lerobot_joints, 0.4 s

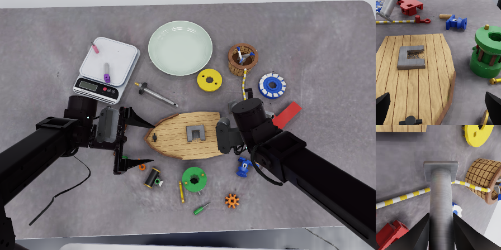R joints 31 100 60 -10 25 -77, 410 -151 82, 68 -7 -73, 72 17 67, 22. L joints -7 107 59 -27 63 75, 322 112 78, -1 -91 -42, -100 1 1, 88. Camera 148 13 748, 32 0 -95, 0 -100 0
{"right_j1.pos": 30.6, "right_j2.pos": 100.4, "right_j3.pos": 59.6, "right_j4.pos": -10.2, "right_j5.pos": 24.9, "right_j6.pos": -77.0, "right_grip.pos": 25, "left_j1.pos": -6.8, "left_j2.pos": 106.7, "left_j3.pos": 59.2, "left_j4.pos": -27.4, "left_j5.pos": 63.2, "left_j6.pos": 74.8, "left_grip.pos": 100}

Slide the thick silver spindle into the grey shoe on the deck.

{"right_j1.pos": 38.9, "right_j2.pos": 98.4, "right_j3.pos": 61.2, "right_j4.pos": -16.2, "right_j5.pos": 26.9, "right_j6.pos": -103.5, "right_grip.pos": 0, "left_j1.pos": -6.8, "left_j2.pos": 106.7, "left_j3.pos": 59.2, "left_j4.pos": -27.4, "left_j5.pos": 63.2, "left_j6.pos": 74.8, "left_grip.pos": 100}
